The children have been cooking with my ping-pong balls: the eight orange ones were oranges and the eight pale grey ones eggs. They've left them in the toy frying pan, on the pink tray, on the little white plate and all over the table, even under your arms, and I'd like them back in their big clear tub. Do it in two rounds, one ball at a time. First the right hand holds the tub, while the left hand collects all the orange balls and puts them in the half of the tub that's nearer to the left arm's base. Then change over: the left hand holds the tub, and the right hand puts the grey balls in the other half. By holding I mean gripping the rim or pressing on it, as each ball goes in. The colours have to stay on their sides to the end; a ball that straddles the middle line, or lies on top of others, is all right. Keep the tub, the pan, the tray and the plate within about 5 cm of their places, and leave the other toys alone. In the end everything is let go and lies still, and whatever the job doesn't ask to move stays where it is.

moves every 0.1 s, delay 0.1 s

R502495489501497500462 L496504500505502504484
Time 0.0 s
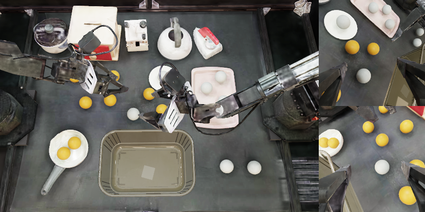C569 R491680320418551526542524587073 L474678336580558511547449428073

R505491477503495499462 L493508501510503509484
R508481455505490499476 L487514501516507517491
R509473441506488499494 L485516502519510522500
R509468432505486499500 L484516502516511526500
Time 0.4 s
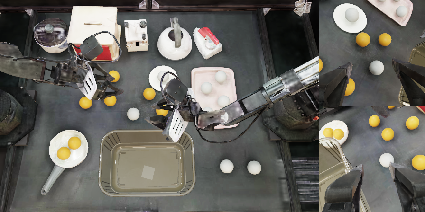C569 R494679311418552522536517592036 L470683336571569516548469418058

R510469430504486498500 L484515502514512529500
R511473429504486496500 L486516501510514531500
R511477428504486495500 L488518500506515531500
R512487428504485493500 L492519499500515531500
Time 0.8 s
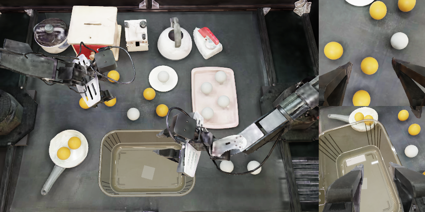C569 R499671288418555512519507598036 L463690336543588518537501407058

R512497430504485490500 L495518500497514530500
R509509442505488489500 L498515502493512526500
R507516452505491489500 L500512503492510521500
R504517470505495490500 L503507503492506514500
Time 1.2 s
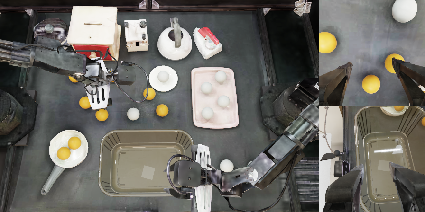C569 R504673266424565504502496600036 L460698335511599509514507401058

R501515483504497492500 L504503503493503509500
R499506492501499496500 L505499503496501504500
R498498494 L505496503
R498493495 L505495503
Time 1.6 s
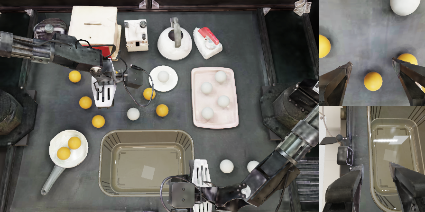C569 R506680261431572506498490599036 L459701335498600501507501400058

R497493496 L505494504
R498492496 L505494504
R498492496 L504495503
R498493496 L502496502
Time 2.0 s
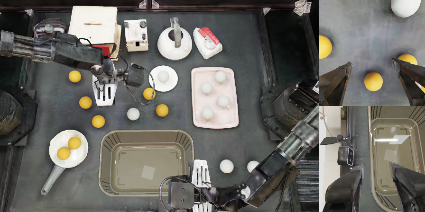C569 R506679261431572505498490600036 L460701336499600501508501400058

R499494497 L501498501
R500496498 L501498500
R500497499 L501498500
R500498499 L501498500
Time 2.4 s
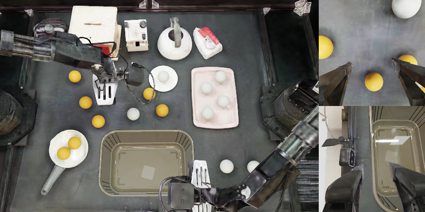C569 R505679261430572505498491600036 L460700336499600501508501400058

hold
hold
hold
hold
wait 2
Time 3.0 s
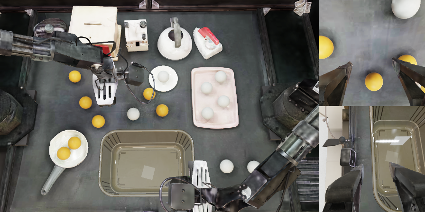C569 R505678260430571505498491600036 L461700336499600501508501400058

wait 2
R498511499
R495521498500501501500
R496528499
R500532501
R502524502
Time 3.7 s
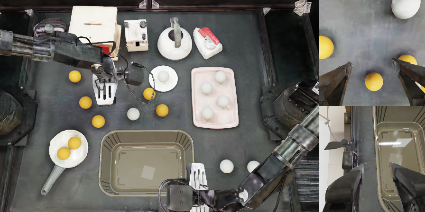C569 R503682259428570504498493600036 L461700336499600501508501400058

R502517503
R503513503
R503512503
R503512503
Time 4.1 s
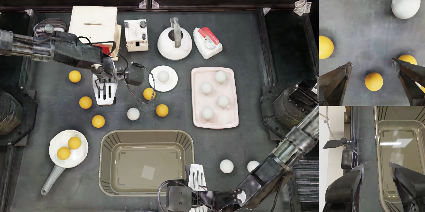C569 R503684259428569504498493600036 L461700336499600501508501400058

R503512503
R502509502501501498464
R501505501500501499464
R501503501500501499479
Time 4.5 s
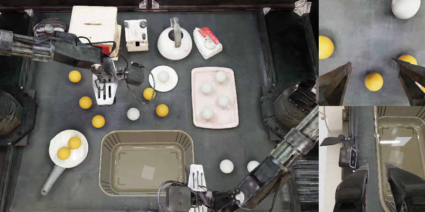C569 R504686259429571505498492600007 L461700336499600501508501400058

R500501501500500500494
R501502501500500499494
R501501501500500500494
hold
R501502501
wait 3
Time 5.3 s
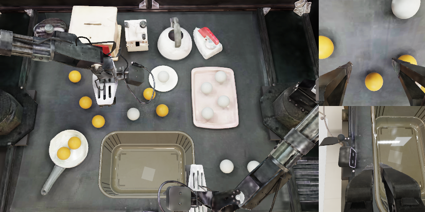C569 R504686259429570505498491600007 L461700336499600501508501400058

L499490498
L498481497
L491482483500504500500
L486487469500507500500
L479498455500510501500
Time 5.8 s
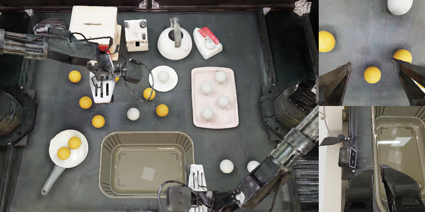C569 R504686259429570505498492600007 L460694334501600501507501400058

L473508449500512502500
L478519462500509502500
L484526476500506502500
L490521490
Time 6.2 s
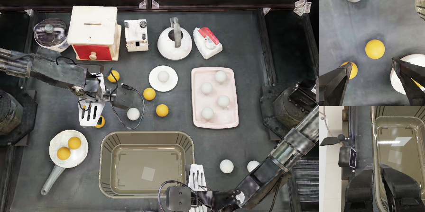C569 R504686259429570505498492600007 L454696318502600501494501400058

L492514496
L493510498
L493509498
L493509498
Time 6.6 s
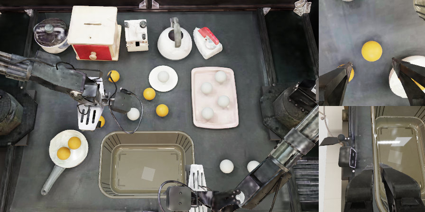C569 R504686259429570505498492600007 L454698318502600501494501400058

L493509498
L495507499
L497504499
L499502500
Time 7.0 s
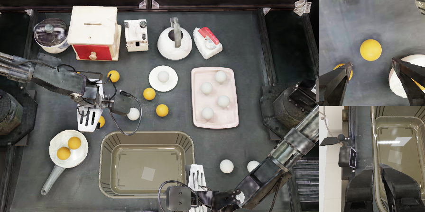C569 R504686259429570505498492600007 L453699317500600501494501400058

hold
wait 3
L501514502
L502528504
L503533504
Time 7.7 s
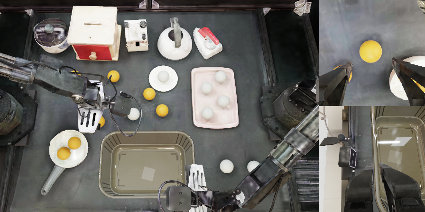C569 R504686259429570505498492600007 L453704317499600501494501400058

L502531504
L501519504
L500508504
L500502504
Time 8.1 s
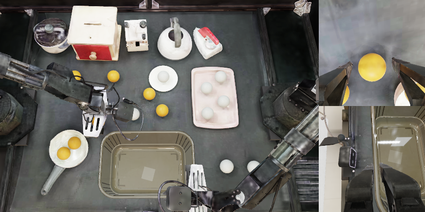C569 R504686259429570505498492600007 L453712317499600501493501400058

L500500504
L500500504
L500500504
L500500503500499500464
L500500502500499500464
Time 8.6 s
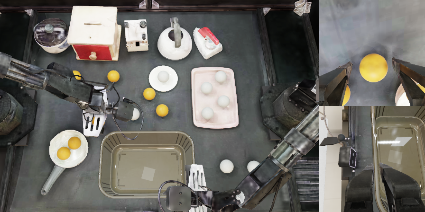C569 R504686259429570505498492600007 L453712318499600501494501400045

L499486500500500499468
L497472498500501499480
L497448491500503499480
L499432484500505498480
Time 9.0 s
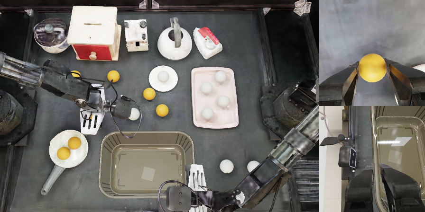C569 R504686259429570505498492600007 L451707318498600501494501400033

L510425472502505499490
L518426464503504501490
L530437454504504503490
L538449448505503503490
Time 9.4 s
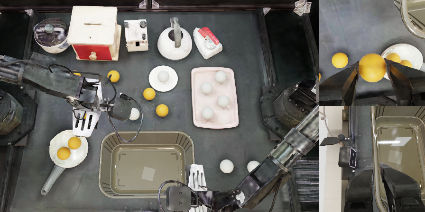C569 R504686259429570505498492600007 L454684310496600504489504401033

L544476443506502504490
L547495441506502504490
L534523452505501504490
L522543463505500505490
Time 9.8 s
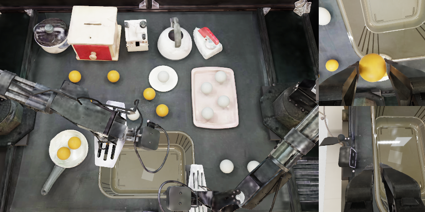C569 R504686259429570505498492600007 L469679293488599511487510401033

L509552479504498507490
L503553489503497509490
L501541493502497506490
L502530495500498503490
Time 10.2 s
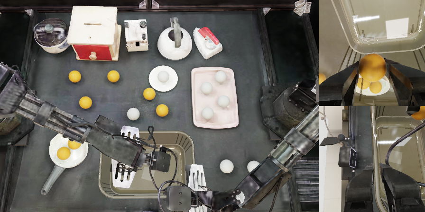C569 R504686259429570505498492600007 L471700287475595517487514402033

L503513496
L502503496
L502497498
L501496498
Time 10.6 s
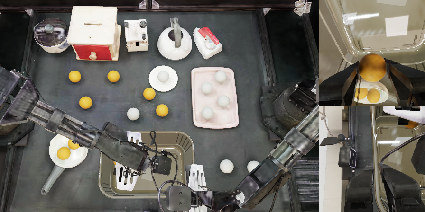C569 R504686259429570505498492600007 L472705286474595516488513402033

L501496498
L501496498
L501496498
L501496499
L502496499
L501497499
L502497499
L502497499
L502497499
L502497499500500499517
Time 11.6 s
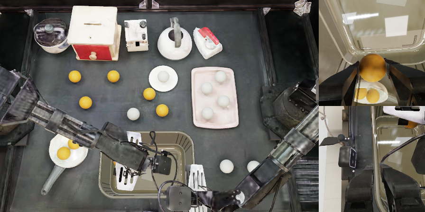C569 R504686259429570505498492600007 L472705286474595516488513402033

L501497499500500499517
L501498500500500499513
hold
hold
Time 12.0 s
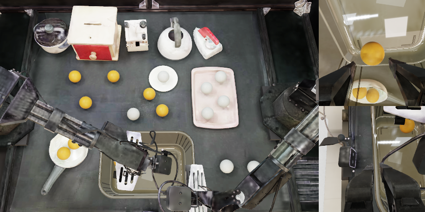C569 R504686259429570505498492600007 L472704286475596515489513401048

hold
hold
L501484499
L503468498500500498500
L509448499499499494500
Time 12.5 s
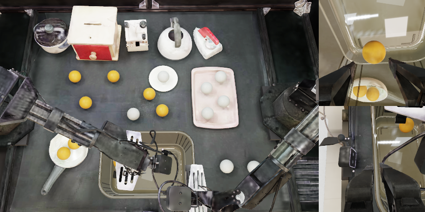C569 R504686259429570505498492600007 L473699286476596516489513401049

L513436501498500491500
L522440517496499490500
L528448533495498490500
L537469555494496492508
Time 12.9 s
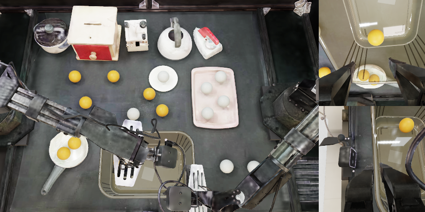C569 R504686259429570505498492600007 L478681287485598513490511401049

L540485568494495493508
L542507570494495494505
L542522566494495495500
L540546553496496496500
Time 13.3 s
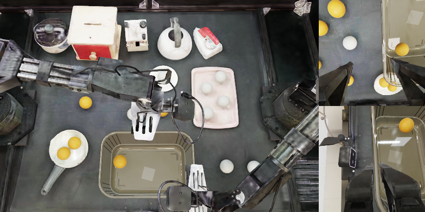C569 R504686259429570505498492600007 L491675310495600505496505400056

L538560543496497497500
L530562529497498498500
L521558520498499499500
L511537510
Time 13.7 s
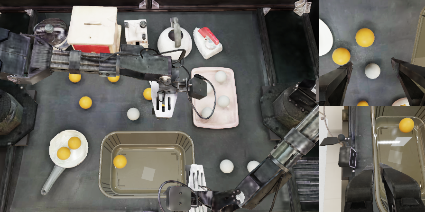C569 R504686259429570505498492600007 L503694326500600502501502400056

L504521504
L499513501
L498511501
L498510501
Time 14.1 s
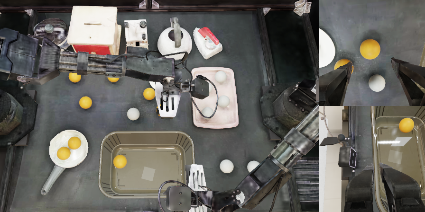C569 R504686259429570505498492600007 L504697327501600502501502400056

L498510501
L498508501
L498505501
L498503501
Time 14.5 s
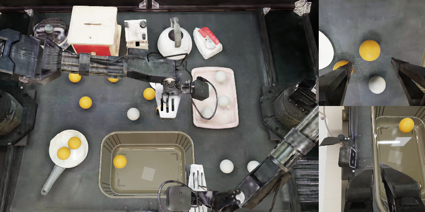C569 R504686259429570505498492600007 L504699327500600501500501400056

L499502501
hold
hold
hold
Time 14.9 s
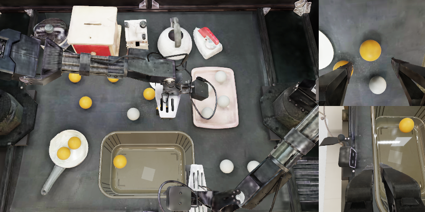C569 R504686259429570505498492600007 L504699327500600501501501400056

hold
L501515501
L501530502
L501535501
L500532500
L500519500
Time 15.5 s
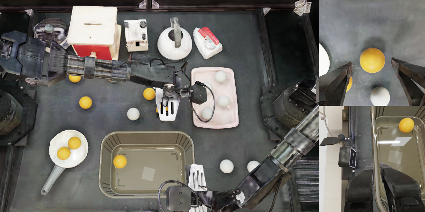C569 R504686259429570505498492600007 L504709327499600501501501400056

L500508500
hold
hold
hold
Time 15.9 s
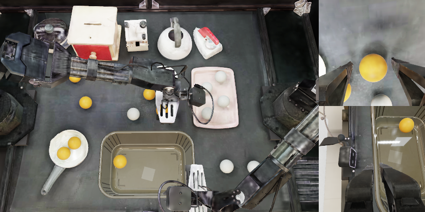C569 R504686259429570505498492600007 L504712327500600501500501400056

hold
L500500500500500500465
L500500500500500500465
L499487500500500500468
L497474500499500500480
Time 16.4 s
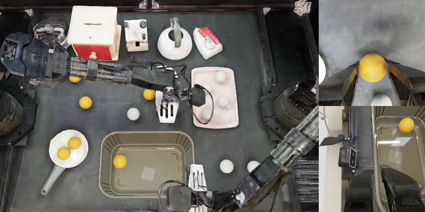C569 R504686259429570505498492600007 L504712327499600501500501400033

L491452495497499501480
L488431491496498500480
L484423480497497500490
L480425469498495501490
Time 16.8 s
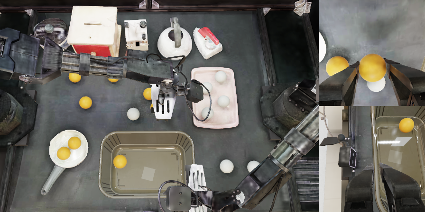C569 R504686259429570505498492600007 L498697326493600497503497400033

L477433455499496502490
L475440443499497502490
L473457434499497502490
L472471431499497502490
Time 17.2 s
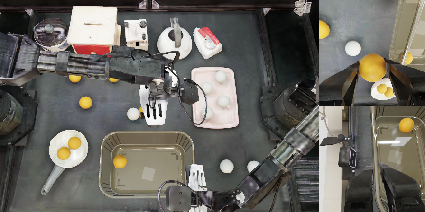C569 R504686259429570505498492600007 L491681312489599496510497401033

L470495432499497503490
L468513435499497504490
L469532445498496504490
L471542453498496503490
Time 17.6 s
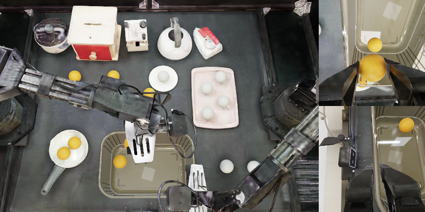C569 R504686259429570505498492600007 L481682290484598494516497401033

L476544463498496502490
L479544470498497502490
L485537479
L490531486
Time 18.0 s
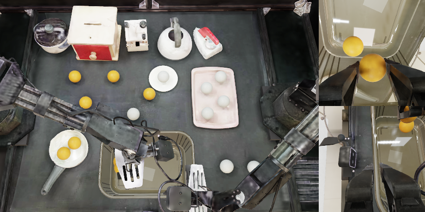C569 R504686259429570505498492600007 L474697278482598490521494402033

L494518492
L496509495
L496504495
L497502495
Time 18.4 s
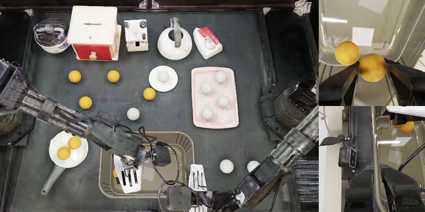C569 R504686259429570505498492600007 L473703276481598490521494402033

L497502495
L497502495
L497500496
L498500497
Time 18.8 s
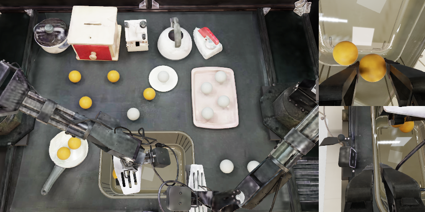C569 R504686259429570505498492600007 L473703275481598490521494402033

hold
hold
hold
L500500500500500501517
L500500500500500501517
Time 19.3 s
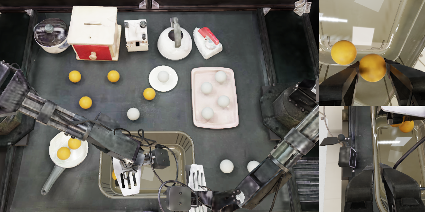C569 R504686259429570505498492600007 L472703275481598490521495402034

L501500500500500500513
L502499500
L502498500
L502498500
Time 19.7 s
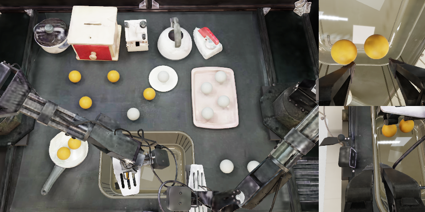C569 R504686259429570505498492600007 L472704275480597491521495402049

L502498500
L502485501500498499500
L502472503
L503451511502494498500
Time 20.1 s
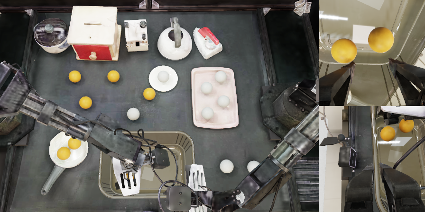C569 R504686259429570505498492600007 L472702275479597491522495403049

L503436517503491497500
L498434533504487495500
L492438547504484494500
L480458561503482493508
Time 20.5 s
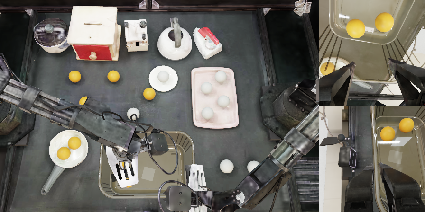C569 R504686259429570505498492600007 L471683281483598492532498405049

L470480570503481494508
L465500572503482494505
L463512572504482495500
L463525568504483496500
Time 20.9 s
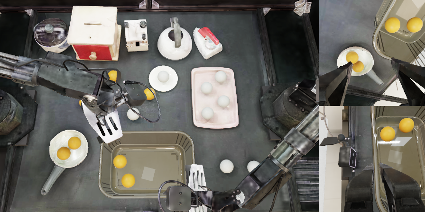C569 R504686259429570505498492600007 L461675303492599493552498415056

L463534565505483497500
L465543561505484497500
L466547558505485498500
L472547546504488499500
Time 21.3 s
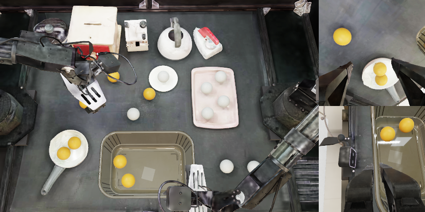C569 R504686259429570505498492600007 L447688327499600498570499429057

L478545534503491500500
L487529518502496501500
L491517508
L494509503
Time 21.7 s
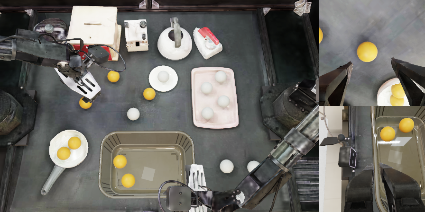C569 R504686259429570505498492600007 L443698335501600500576499435057

L493508502
L494507502
L494507502
L495505502
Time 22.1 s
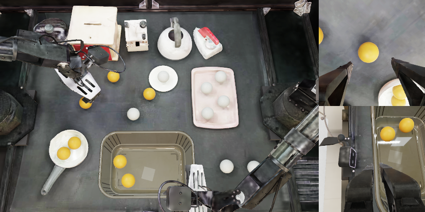C569 R504686259429570505498492600007 L442699335500600500575500434057

L497503501
hold
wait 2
L499515499
L498529498
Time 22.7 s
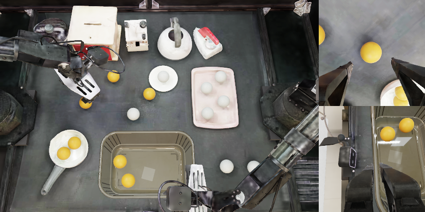C569 R504686259429570505498492600007 L441701335499600500575501434057

L498533498
L499531499
L499519499
L500508499
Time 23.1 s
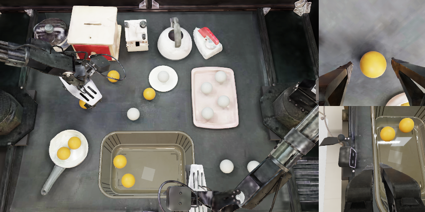C569 R504686259429570505498492600007 L441711335499600500575501434057

L499502499
hold
hold
hold
L500500499500500500465
